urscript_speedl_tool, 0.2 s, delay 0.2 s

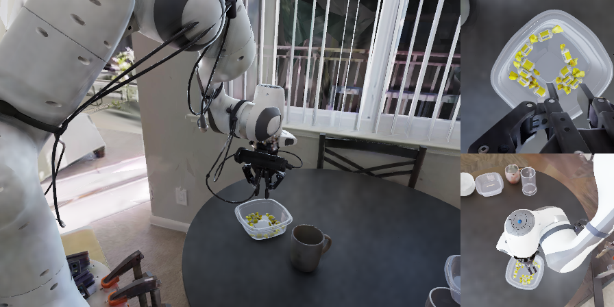R 111 518 835, 0 100 3, -91 -1 42, 28. Camera 660, 1 42 91, 100 -2 0

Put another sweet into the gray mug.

speedl(in_tool([-0.019, 0.032, 0.004, 0.01, 0.00, 0.00]), a=5)
rq_move(178)
